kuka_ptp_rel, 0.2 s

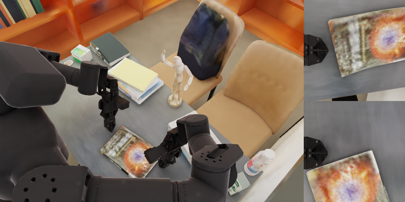R joints -93 -42 131 -92 12 -32 50, 319 -195 29, -26 3 -97, 15 99 -1, 0. L joints -31 43 -61 -121 -7 66 -77, 243 85 35, -37 -36 -86, -92 2 39, 0. Camera 90 -401 981, 36 42 -83, 76 -65 0

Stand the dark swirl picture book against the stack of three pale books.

R: PTP_REL {A1 0.25, A2 0.17, A3 0.00, A4 0.22, A5 0.13, A6 0.05, A7 -0.18}
L: PTP_REL {A1 0.21, A2 -0.19, A3 -0.04, A4 0.64, A5 -0.03, A6 -0.57, A7 0.27}
